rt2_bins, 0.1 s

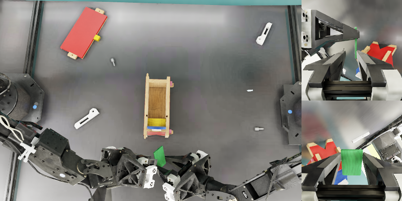R -165 -11 81, 31 75 -59, -59 64 50, 34. L -159 27 130, 13 -66 -74, 31 74 -60, 18. Camera -173 14 812, 25 2 -97, 3 -100 -1

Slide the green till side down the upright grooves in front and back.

0 128 128 128 128 128 128 255 128 128 128 128 128 128 175
